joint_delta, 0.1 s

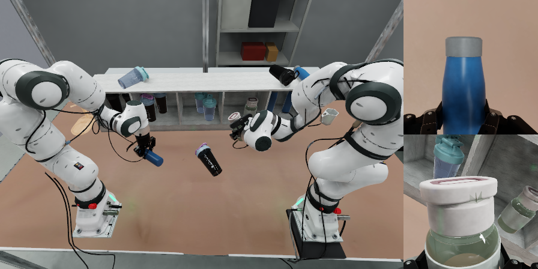R joints -7 -6 56 -152 -115 145 123, 400 -199 192, 85 11 -52, 35 -85 39, 86. L joints -29 -7 -4 -164 -5 153 -83, 282 341 80, -7 0 -100, 81 -58 -6, 52. Camera -441 -3 967, 71 2 -70, 2 -100 -1

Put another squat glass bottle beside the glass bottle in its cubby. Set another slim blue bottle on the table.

R488628496546431368550459 L475522474529500493494460
